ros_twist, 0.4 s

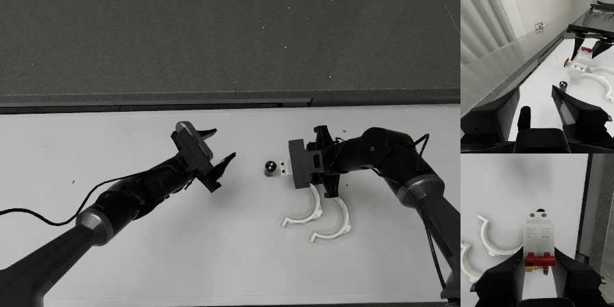R 392 -172 108, 27 26 -93, 94 13 31, 34. L 419 24 150, 64 -67 -38, -77 -59 -25, 61. Camera 143 -10 726, 41 2 -91, 1 -100 -2

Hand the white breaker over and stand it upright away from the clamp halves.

right_twist: {linear: {x: 0.002, y: 0.080, z: 0.012}, angular: {x: -0.03, y: -0.08, z: 0.23}}
right_gripper: {position: 0.000}
left_twist: {linear: {x: -0.070, y: -0.028, z: -0.016}, angular: {x: 0.06, y: -0.23, z: -0.40}}
left_gripper: {position: 0.061}
